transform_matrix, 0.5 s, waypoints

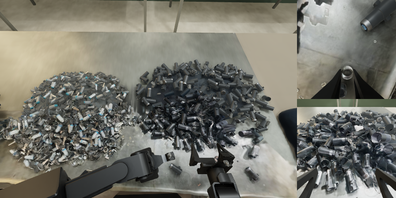R 437 -226 97, 93 0 -38, -1 -100 0, 99. L 382 -12 31, 6 -24 -97, -97 -26 0, 20. Camera 361 13 646, 46 -3 -89, -1 -100 2
right matrix: 0.376 -0.006 0.927 0.437 -0.004 -1.000 -0.005 -0.226 0.927 -0.002 -0.376 0.097; gripper: 0.099
left matrix: 0.251 -0.966 0.062 0.382 -0.935 -0.258 -0.244 -0.012 0.251 0.003 -0.968 0.031; gripper: 0.020

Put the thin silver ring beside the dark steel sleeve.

left matrix: 0.258 -0.964 0.058 0.383 -0.936 -0.265 -0.232 -0.006 0.239 0.006 -0.971 0.020; gripper: 0.008
